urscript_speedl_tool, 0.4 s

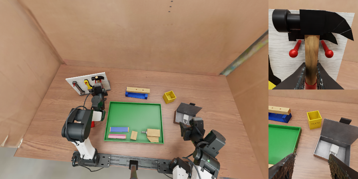R 309 675 148, -7 58 81, 100 0 8, 52. L -251 720 444, -18 -2 98, 98 0 18, 18. Camera 881, 1 87 48, 100 -1 0

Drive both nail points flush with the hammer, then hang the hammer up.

speedl(in_tool([0.000, 0.000, 0.000, 0.00, 0.00, 0.00]), a=5) # right
rq_move(116) # right
speedl(in_tool([-0.002, 0.000, 0.001, 0.00, -0.01, 0.00]), a=5) # left
rq_move(255) # left
